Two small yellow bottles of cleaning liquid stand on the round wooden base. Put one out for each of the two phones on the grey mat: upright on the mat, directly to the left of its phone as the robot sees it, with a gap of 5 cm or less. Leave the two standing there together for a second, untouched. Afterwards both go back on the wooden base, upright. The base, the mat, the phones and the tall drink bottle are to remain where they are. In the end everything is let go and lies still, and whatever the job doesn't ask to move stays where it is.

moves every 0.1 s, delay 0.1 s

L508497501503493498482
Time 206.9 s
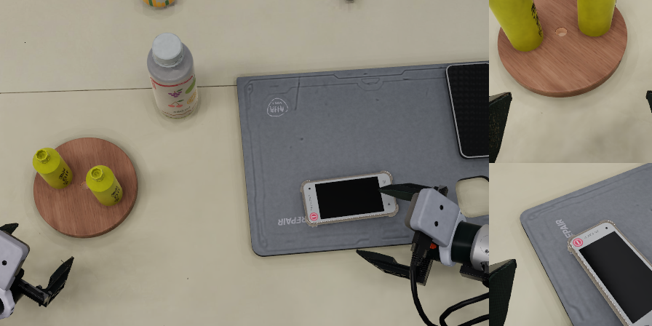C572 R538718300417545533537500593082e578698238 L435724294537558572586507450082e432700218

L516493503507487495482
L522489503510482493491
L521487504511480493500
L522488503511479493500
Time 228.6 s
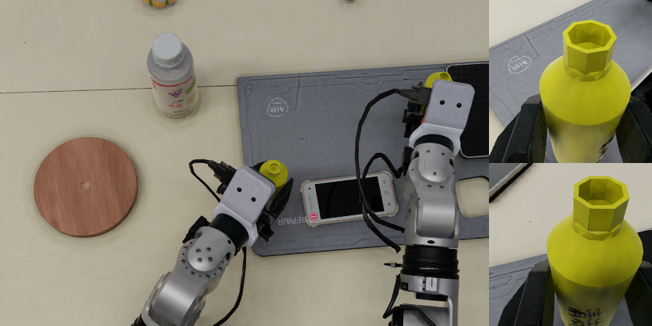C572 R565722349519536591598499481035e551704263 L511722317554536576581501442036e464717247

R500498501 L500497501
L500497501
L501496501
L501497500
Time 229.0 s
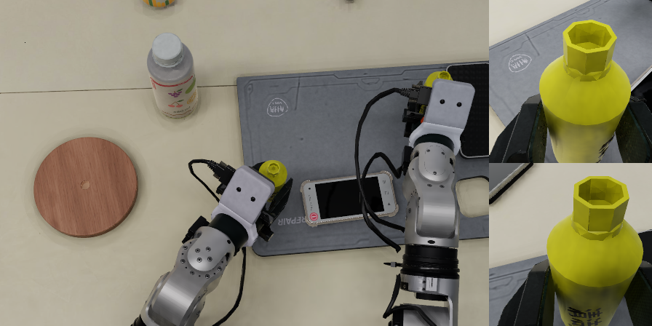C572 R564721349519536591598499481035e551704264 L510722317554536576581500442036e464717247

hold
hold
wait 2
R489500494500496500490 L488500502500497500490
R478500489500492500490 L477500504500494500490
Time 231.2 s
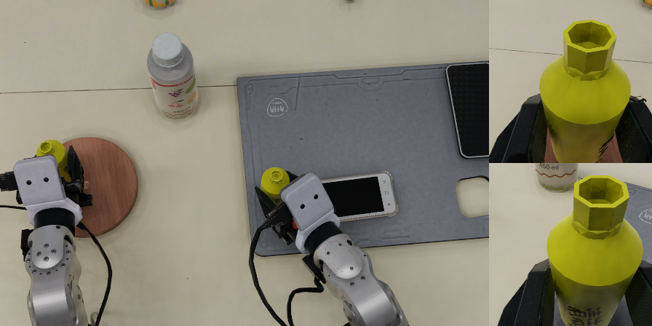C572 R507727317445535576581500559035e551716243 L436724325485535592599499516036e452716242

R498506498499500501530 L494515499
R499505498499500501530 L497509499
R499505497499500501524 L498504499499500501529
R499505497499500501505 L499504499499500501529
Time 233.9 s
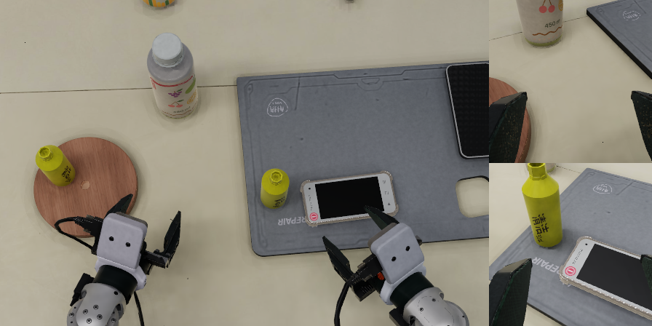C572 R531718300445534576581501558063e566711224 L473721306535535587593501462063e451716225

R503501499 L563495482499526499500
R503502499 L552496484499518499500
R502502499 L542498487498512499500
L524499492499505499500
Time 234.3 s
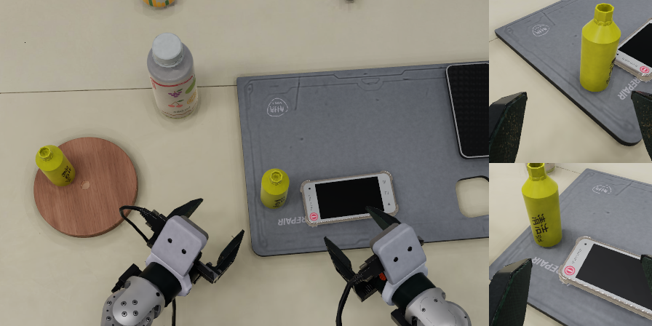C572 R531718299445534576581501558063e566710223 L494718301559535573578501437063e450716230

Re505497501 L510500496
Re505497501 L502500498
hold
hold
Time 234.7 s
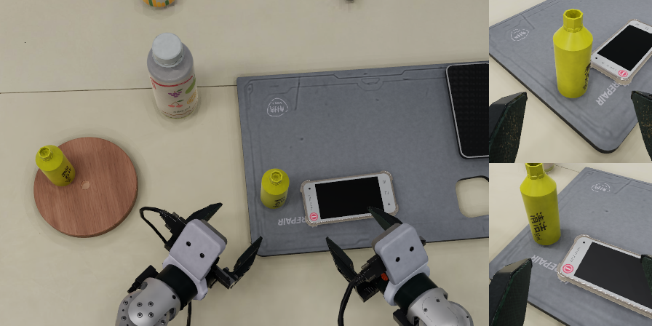C572 R531718299445535576581501558063e567710223 L498718300561535571576500435063e452717232

hold
hold
hold
hold
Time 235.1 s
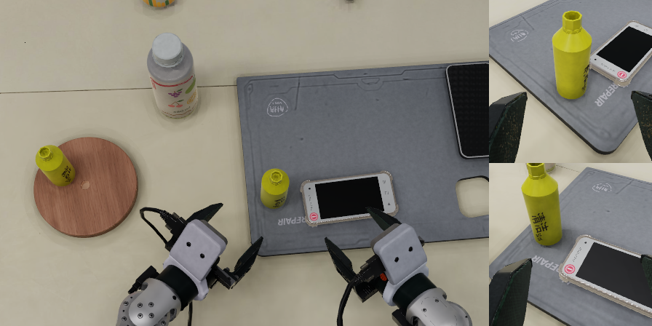C572 R531718299445534576581501559063e567710223 L498718299561535571576500435063e452717232

L506506508
L512512515
L521520526499500500500
L527524531
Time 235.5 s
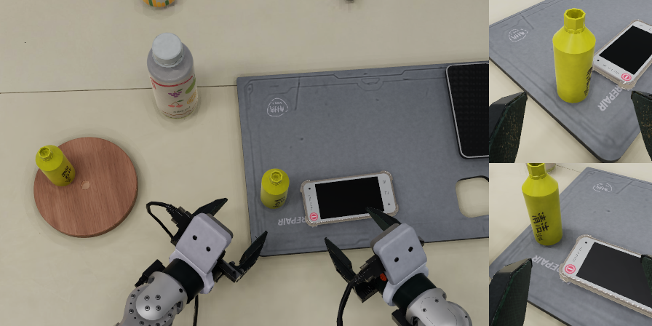C572 R531718299445534576581501559063e567709223 L500721303561535571576500435063e454717234

L528523532
L526520529
L520513523
L514508517
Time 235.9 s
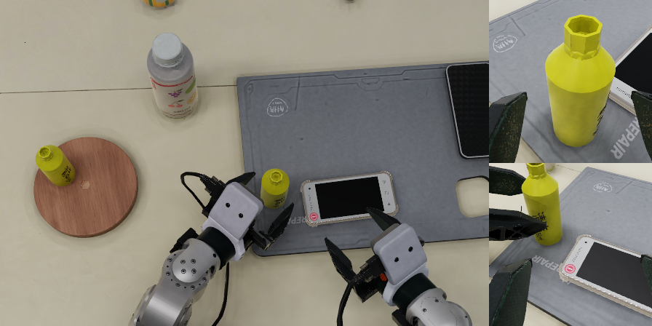C572 R531718299445535576581501559063e567709223 L509728314561536571576499435063e461718243

L507503510500500500460
L504499505501500500460
L502498502501500500460
L502497502501500500465
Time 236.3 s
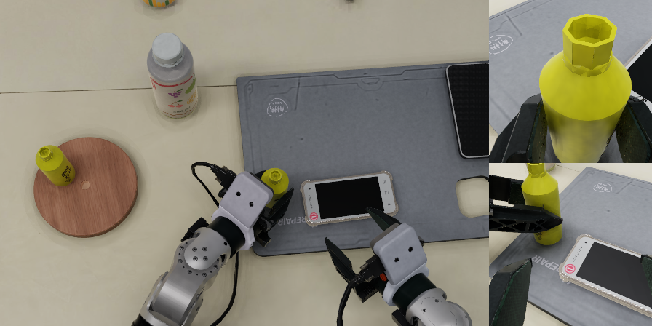C572 R531718299445535576581501559063e567709223 L512730317560537571577498436036e463717246

L502496502501501500466
L503496502501501500466
L502490501
L501486501
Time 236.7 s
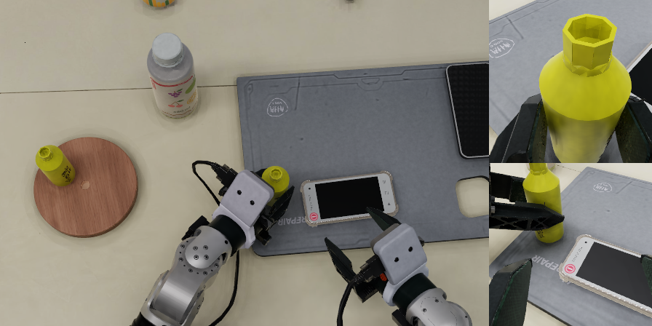C572 R531718299445535576581501559063e567709223 L512729317560537571577499436036e463717246

L501477500
L500473501
L500481500
L500490500
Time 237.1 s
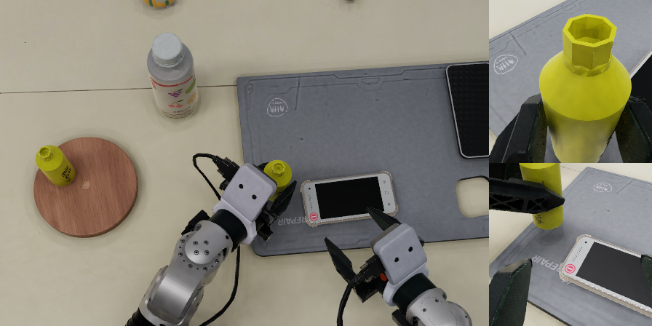C572 R531718299445535576581501559063e567709223 L512723317560537571576500435036e463716248

L499496500
L500496501
L500496501
L500497501
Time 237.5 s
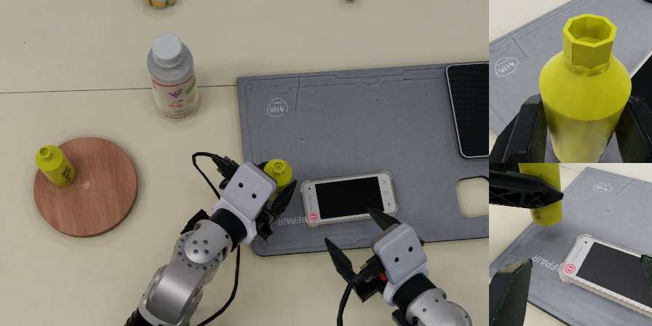C572 R531718299445535576581501559063e567709223 L512722317560537571576500435036e463716249

L500497501
L500498501
hold
hold
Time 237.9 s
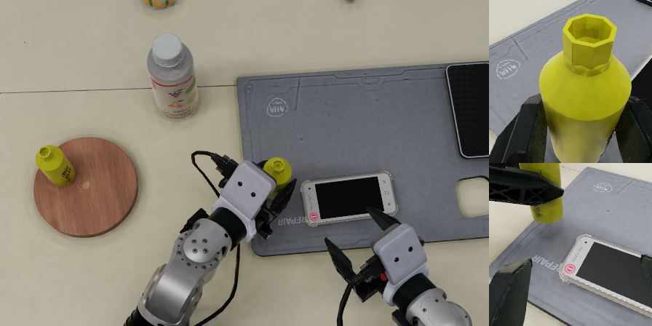C572 R531718299445535576581501559063e567709223 L512721317560537571576499435036e463716249

hold
L489499500500497500490
L478499501500494500490
L462500502500488500490
L451501503500484500490
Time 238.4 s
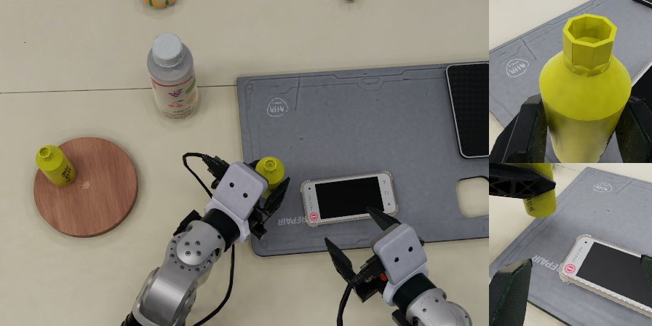C572 R531718299445535576581501559063e567709223 L508720317557536574579499439036e462716247

L440499504501480500490
L433498504501476500490
L428498504501474500490
L427498504500474501490
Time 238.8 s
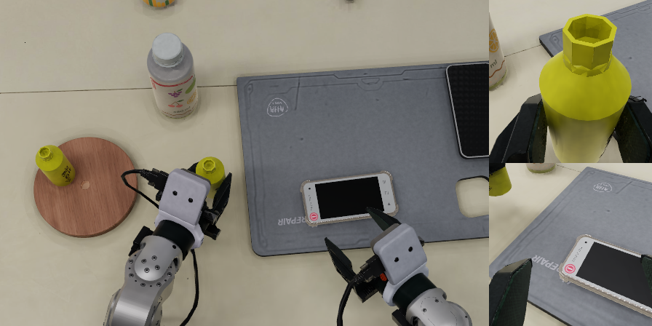C572 R531718299445535576581501559063e567709223 L487720318537535586592499461036e459718240

L430498504500476501490
L434500503500479501490
L446503501499486501490
L456505501499491501490
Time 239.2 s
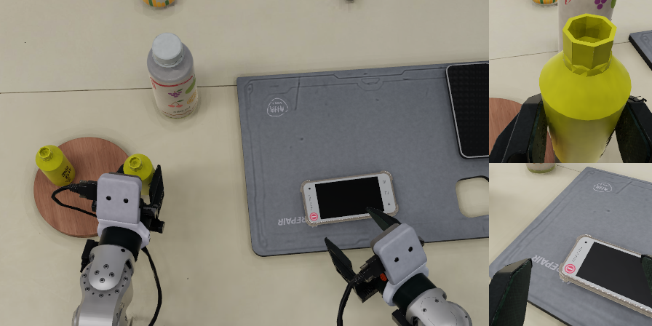C572 R531718299445535576581501559063e567709223 L464719319512534593599499487036e456718237

L469513500499495500490
L477520499
L487524499
L492523500
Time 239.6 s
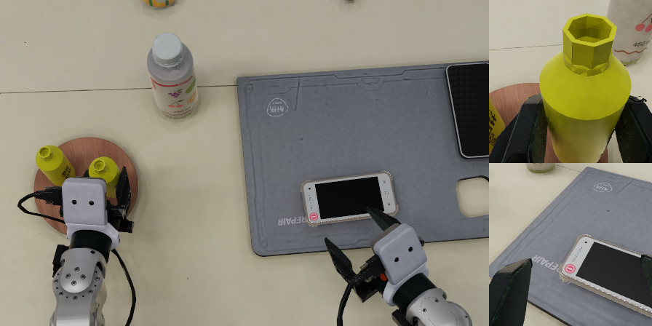C572 R531718299445535576581501559063e567709223 L454723319507534594600498493036e454718234

L496517499
L499512498
L499507498499501502529
L499506498499501502529
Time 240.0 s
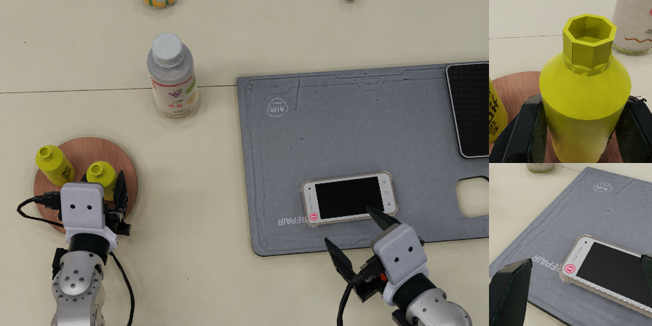C572 R531718299445535576581501559063e567709223 L453727319507533594600498494038e454718233

L499506498498500502524
L498506498498500501506
L498506497
L499506497
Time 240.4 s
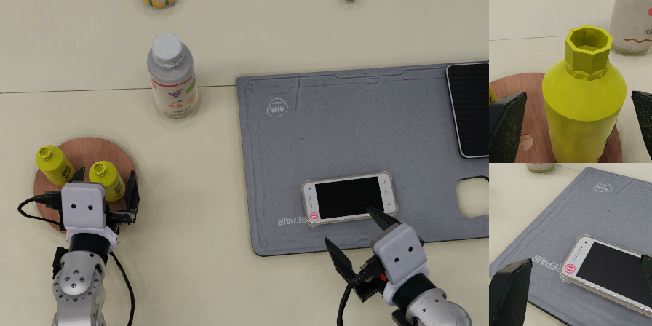C572 R531718299445535576581501559063e567709223 L453728319507533594600499493064e454718233

L499503499
hold
hold
hold
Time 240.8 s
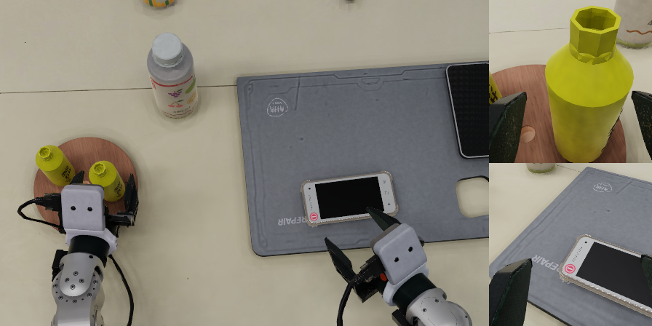C572 R531718299445535576581501559063e567709223 L452729319507535593600499493064e454718232

hold
L499497492
L498495483
L497489471
L496483466
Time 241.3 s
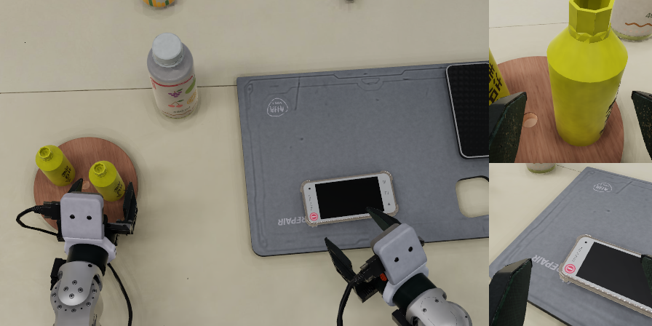C572 R531718299445535576581501559063e567709223 L452729315506536593600500493064e454718229

L497476464
L497473465
L498475472
L498479477
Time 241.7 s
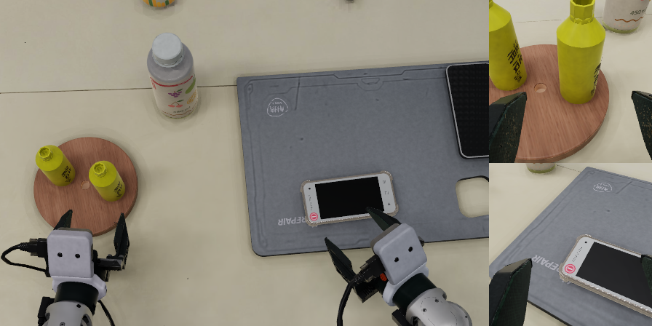C572 R531718299445535576581501559063e567709223 L451722302506535593600500493064e453716219

L498488486
L498495493
L499500497
L499502498
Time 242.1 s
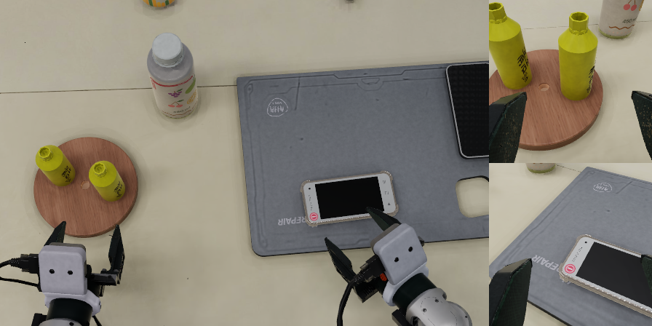C572 R531718299445535576581501559063e567709223 L451717298507534594600500493064e453716216

L499501498
L499502498
L499501498
hold
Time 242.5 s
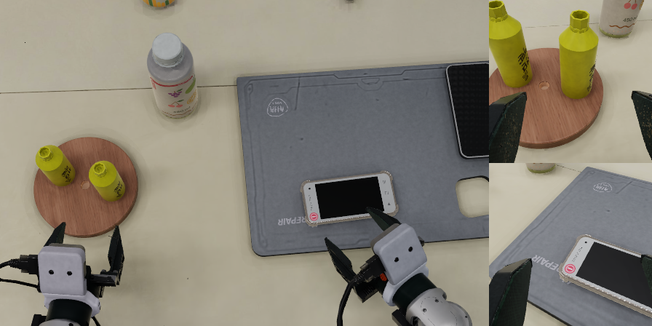C572 R531718299445535576581501559063e567709223 L451717298506534594600499493064e453716215

hold
hold
hold
hold
